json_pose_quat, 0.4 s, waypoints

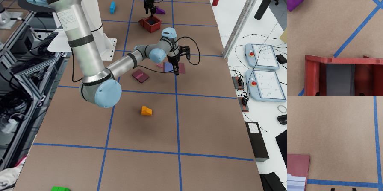R 589 -303 103, 29 1 -96, 2 -100 0, 31. L 385 349 108, 0 0 -100, 64 -77 0, 65. Camera 407 -1153 1001, -2 59 -81, 100 6 1
{"right": {"position": [0.589, -0.303, 0.103], "rotation": [0.001, -0.989, -0.012, -0.147], "gripper": 0.031}, "left": {"position": [0.385, 0.349, 0.108], "rotation": [0.002, 0.941, 0.338, 0.000], "gripper": 0.065}}

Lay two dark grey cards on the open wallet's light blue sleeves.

{"left": {"position": [0.386, 0.350, 0.038], "rotation": [0.002, 0.941, 0.337, 0.000]}}
